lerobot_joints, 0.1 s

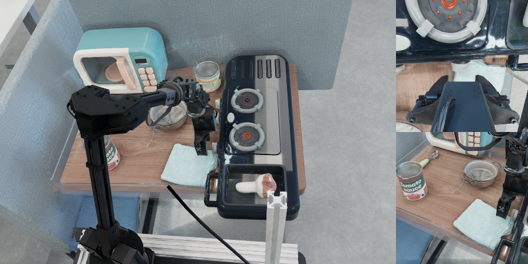R joints -22 22 17 -6 60 72, 288 -129 43, -19 -6 -98, -98 2 19, 39. Camera -205 -248 744, 59 15 -79, 8 -99 -13
{"j1.pos": -21.6, "j2.pos": 21.8, "j3.pos": 16.9, "j4.pos": -6.4, "j5.pos": 59.5, "j6.pos": 72.4, "grip.pos": 77}

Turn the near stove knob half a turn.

{"j1.pos": -19.6, "j2.pos": 28.9, "j3.pos": 7.7, "j4.pos": -8.7, "j5.pos": 72.1, "j6.pos": 73.6, "grip.pos": 78}
